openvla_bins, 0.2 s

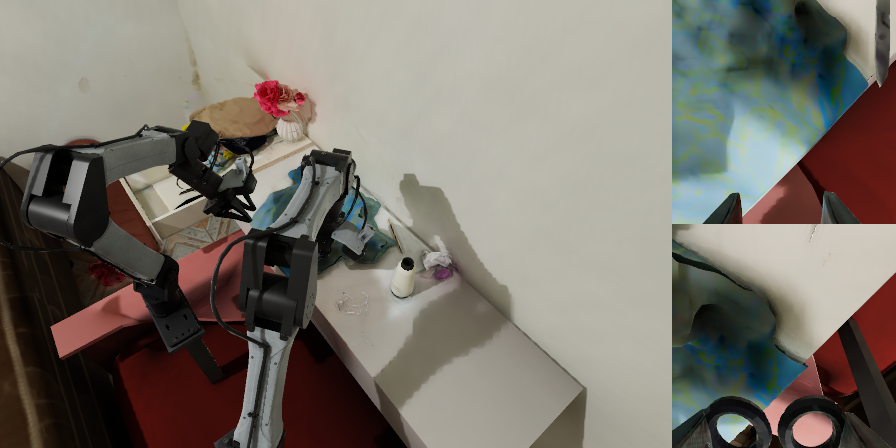R -41 53 877, -17 60 78, -33 72 -62, 51. L -203 -28 923, 66 54 51, -13 76 -64, 33. Camera 935, 0 -64 -77

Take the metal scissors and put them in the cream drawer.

128 128 128 128 128 128 24 150 140 114 129 146 138 82
